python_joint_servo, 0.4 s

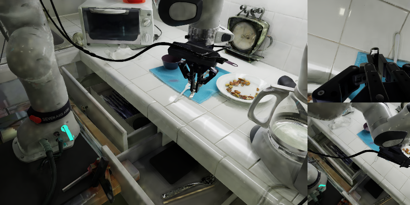R joints -20 -4 -15 -138 0 136 -52, 397 -274 269, 1 1 -100, -30 95 1, 15. Camera -131 -672 691, 52 60 -60, 76 -65 1
arm.servo_j([-0.356, -0.062, -0.254, -2.416, -0.004, 2.369, -0.901])
arm.gripper.move(0.015)

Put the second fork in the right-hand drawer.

arm.servo_j([-0.357, -0.080, -0.252, -2.421, -0.039, 2.347, -0.873])
arm.gripper.move(0.000)
